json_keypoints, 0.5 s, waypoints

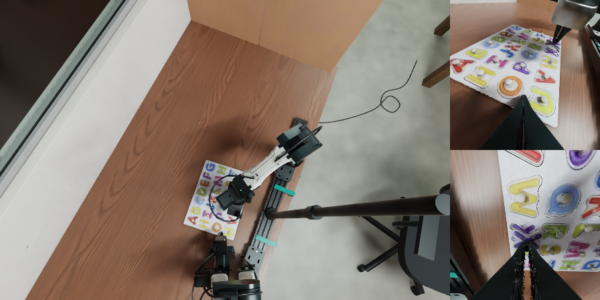R 153 -19 44, 1 3 -100, 99 14 1, 8. L 155 165 19, 34 -81 -47, -88 -45 13, 0. Camera 166 119 1115, 11 -27 -96, -92 -39 0
{"right": {"points": [152.0, -21.9, 163.8, 139.5, -20.5, 43.6, 166.9, -16.6, 44.0]}, "left": {"points": [113.8, 262.9, 75.4, 145.9, 160.8, 20.3, 163.6, 169.8, 17.6]}}

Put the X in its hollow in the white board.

{"right": {"points": [149.2, -18.1, 153.3, 138.6, -20.9, 33.4, 158.2, -16.9, 33.2]}, "left": {"points": [112.6, 265.3, 71.1, 140.0, 170.1, 2.6, 157.6, 179.2, -0.1]}}
